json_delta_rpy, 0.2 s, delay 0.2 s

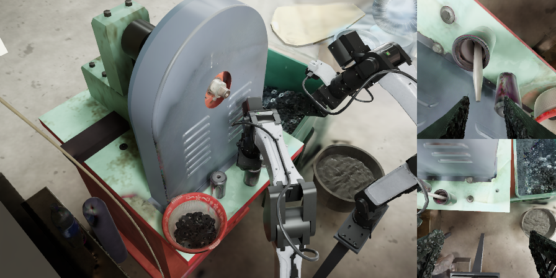R 275 -263 303, 46 1 -89, 1 -100 -1, 94. L 357 -60 144, 21 -8 -97, -55 81 -18, 40. Camera 24 464 1006, 43 -46 -78, -73 -68 0

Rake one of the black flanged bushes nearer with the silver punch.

{"left": {"position": {"x": -0.5, "y": -4.1, "z": -9.4}, "rotation": {"roll": 0.1, "pitch": -0.2, "yaw": 0.0}, "grip": 0.42}}
